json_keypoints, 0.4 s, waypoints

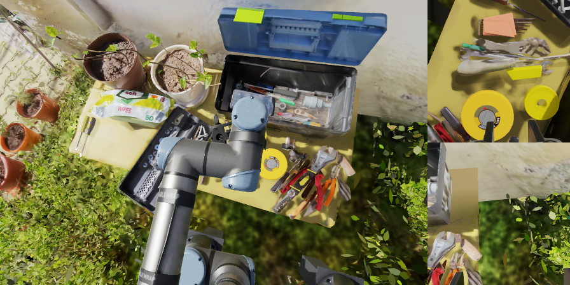R 379 -315 424, 49 1 -87, 1 -100 0, 88. L 416 162 268, -2 -1 -100, 91 40 -2, 34. Camera 255 134 1118, 17 16 -97, 25 -96 -11
{"right": {"points": [320.5, -315.9, 528.8, 378.2, -261.2, 424.1, 379.3, -368.8, 423.8]}, "left": {"points": [418.6, 162.4, 388.2, 440.8, 172.5, 267.7, 391.6, 150.7, 268.8]}}

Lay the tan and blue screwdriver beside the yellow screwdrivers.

{"left": {"points": [569.7, 25.7, 388.7, 587.3, 28.0, 266.9, 533.5, 22.0, 271.2]}}
